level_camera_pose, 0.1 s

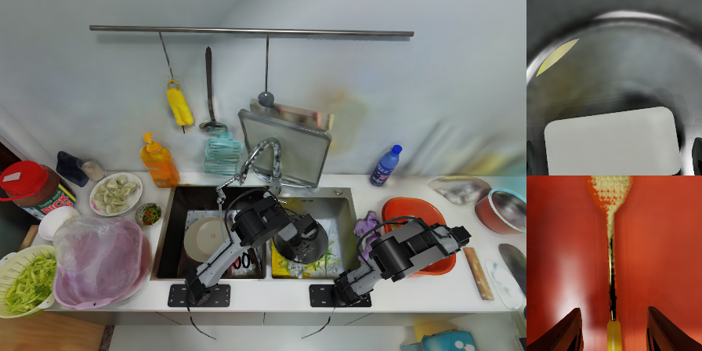R 519 947 340, 0 94 34, 100 2 -5, 42. L 166 1118 423, 25 95 20, 61 1 -79, 98. Camera 1178, 2 83 56, 100 -2 0
R630737335500594534600502495042 L541779356525595520561501421098

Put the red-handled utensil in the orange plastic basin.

R630730335499594533600502495042 L541774355525595520561501421098
